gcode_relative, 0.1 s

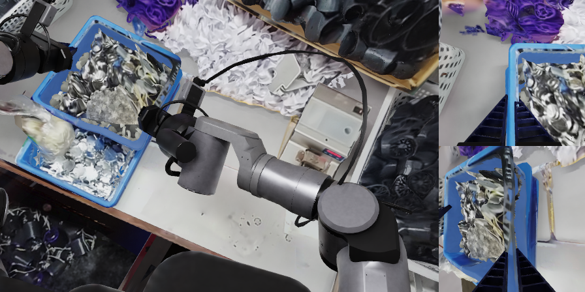R 419 219 126, 40 53 -75, -8 -79 -61, 14. L 538 443 127, 64 -22 -74, -24 -97 8, 12. Camera 128 -9 1140, 26 7 -96, 26 -96 0

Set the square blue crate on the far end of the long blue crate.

T1 G91 G1 X-0.2 Y-0.1 Z-1.3 A0.0 B0.0 C0.0 S0.0
T2 G91 G1 X-0.2 Y-0.1 Z-1.3 A0.0 B0.0 C0.0 S0.0
